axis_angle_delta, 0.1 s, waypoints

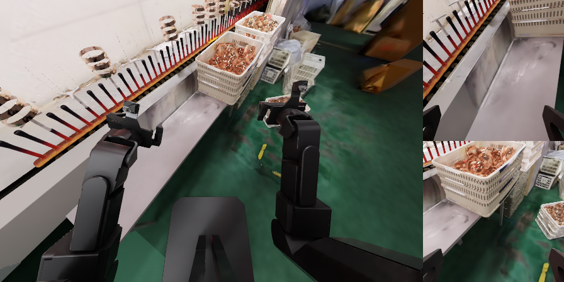R 557 -228 400, 94 0 -34, 1 -100 1, 99. L 482 236 382, 92 0 -38, -12 -94 -31, 99. Base. Camera 219 23 712, 49 -4 -87, -1 -100 4

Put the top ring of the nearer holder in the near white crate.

right position: -0.1 0.2 1.1; rotation: 0.53 -0.38 -0.75 0.1
left position: 0.0 0.1 1.3; rotation: 0.59 0.79 0.18 0.1
